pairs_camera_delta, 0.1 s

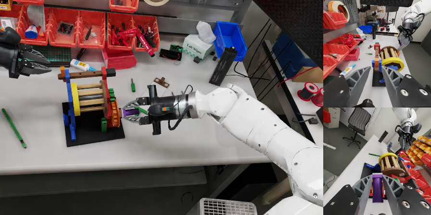R -104 16 835, -96 11 26, -12 -99 -1, 23. L -341 -121 812, 73 20 66, 29 78 -55, 26. Camera 858, 18 -58 -79

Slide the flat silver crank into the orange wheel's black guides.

R: position x=-2 y=+1 z=+4 rotation rx=+0.0 ry=+0.0 rz=-0.2 grip=-23 | L: position x=+0 y=+0 z=+0 rotation rx=+0.0 ry=+0.0 rz=+0.0 grip=-1
